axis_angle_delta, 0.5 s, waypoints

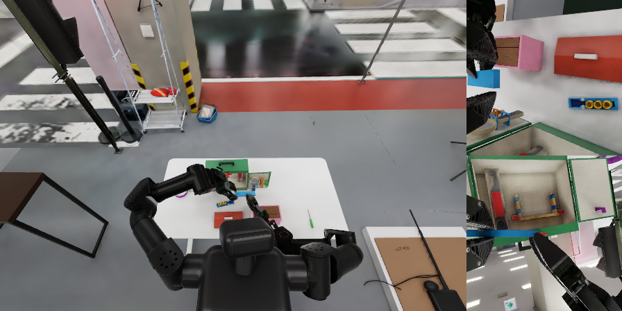R 421 -33 215, 88 48 6, 3 -17 98, 10. L 419 32 235, 9 -50 -86, 99 17 0, 38. Camera -114 14 1263, 62 3 -79, 2 -100 -2

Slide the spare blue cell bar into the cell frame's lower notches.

right position: 0.0 0.0 0.0; rotation: -0.09 0.77 0.63 0.4; gripper: 0.0
left position: -0.4 2.2 4.0; rotation: 0.73 -0.56 0.39 0.3; gripper: 4.3
